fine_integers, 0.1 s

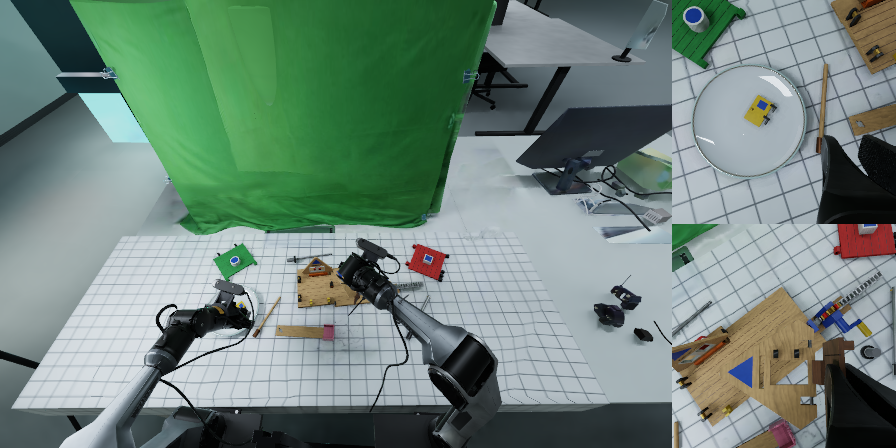R 344 -114 193, 41 -21 -89, -50 -87 -3, 4. L 257 242 140, 46 -16 -87, -32 -95 1, 23. Camera -58 -43 899, 65 2 -76, 2 -100 -1
34414,-11439,19294,28577,-7711,7104,408,25670,24214,13963,29167,-4710,7543,2300

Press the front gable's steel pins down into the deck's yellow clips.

30672,-11154,17107,28354,-7889,7189,0,25670,24215,13971,29172,-4730,7545,2330
